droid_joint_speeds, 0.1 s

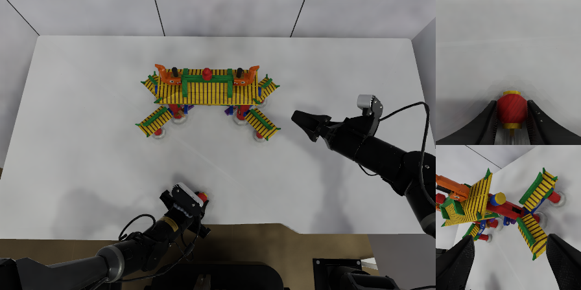R joints -5 77 -43 81 44 -50, 346 -188 199, 63 64 -43, 14 -65 -75, 68. L joints -63 94 -23 -43 -25 25, 196 47 15, 52 -47 -71, -66 -75 0, 26. Camera 121 4 750, 29 0 -96, 0 -100 0

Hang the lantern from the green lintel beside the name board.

[-0.07, 0.09, -0.17, -0.40, 0.13, 0.19, 0.31, -0.04, -0.24, -0.10, -0.61, 0.23, 0.66, 1.00]
